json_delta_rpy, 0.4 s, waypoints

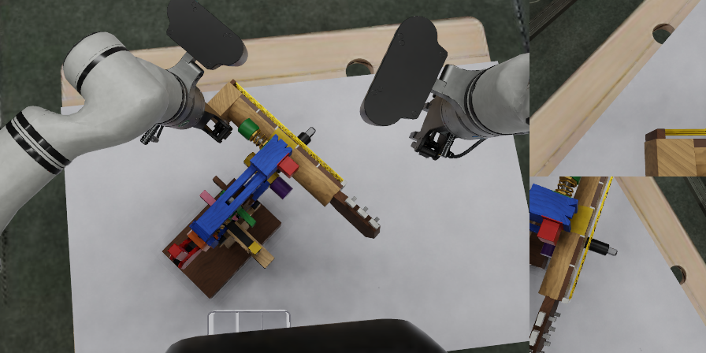R 321 -198 343, 19 1 -98, 85 -50 16, 30. L 394 59 217, 16 -20 -97, -76 -65 1, 26. Camera 147 14 1018, 19 -2 -98, -11 -99 0

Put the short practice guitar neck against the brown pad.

{"right": {"position": {"x": 0.1, "y": 0.0, "z": 0.1}}, "left": {"position": {"x": -8.9, "y": 8.9, "z": -1.3}, "rotation": {"roll": 0.7, "pitch": 0.9, "yaw": -0.4}, "grip": 0.00}}
